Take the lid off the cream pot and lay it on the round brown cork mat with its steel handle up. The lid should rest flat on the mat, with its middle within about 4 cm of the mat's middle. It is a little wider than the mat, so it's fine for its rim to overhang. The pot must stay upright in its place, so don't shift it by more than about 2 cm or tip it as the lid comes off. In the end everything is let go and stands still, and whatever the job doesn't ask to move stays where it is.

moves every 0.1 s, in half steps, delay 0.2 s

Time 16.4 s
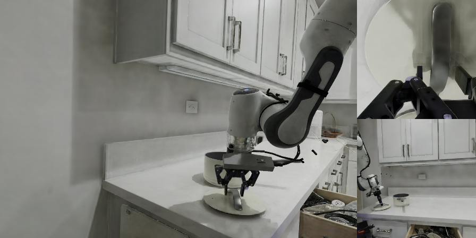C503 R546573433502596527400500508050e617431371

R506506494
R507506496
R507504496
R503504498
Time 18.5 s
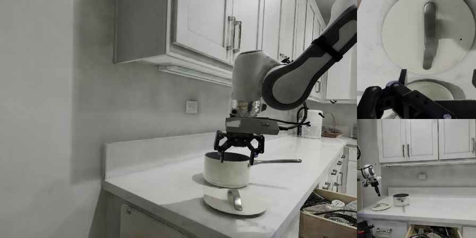C503 R545547428502596528400500508087e632427353

R506496494
R504494495
R503494498
R502496499
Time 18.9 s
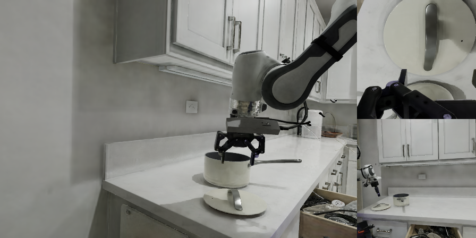C503 R546548428502596527400500508087e632427353

hold
hold
hold
hold
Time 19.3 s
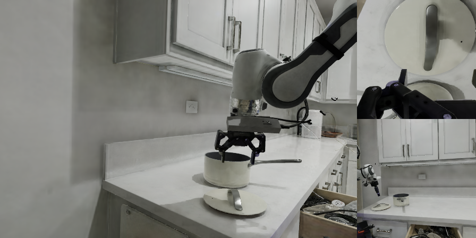C503 R546547427502596527400501507087e632427352

hold
hold
hold
hold
hold
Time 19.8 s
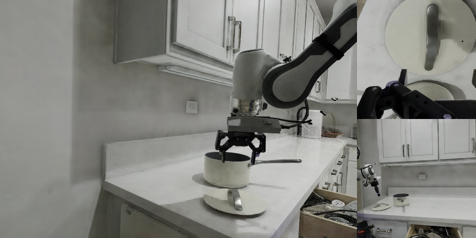C503 R546547427503596527400501507087e632427352

hold
hold
hold
hold
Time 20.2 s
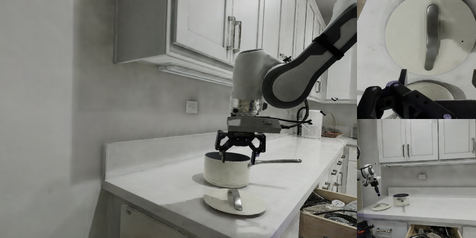C503 R546547427503596527400501507087e632427352

hold
hold
hold
hold
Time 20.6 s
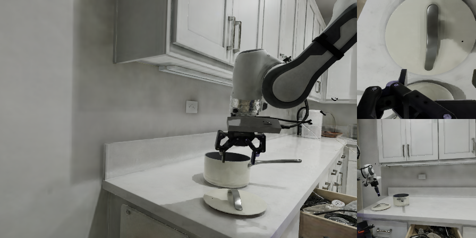C503 R546547427503596527400501507087e632427352

hold
hold
hold
hold
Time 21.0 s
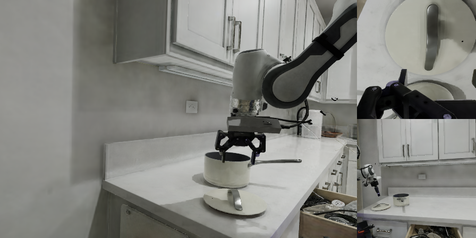C503 R546547427503596527400501507087e632427352

done
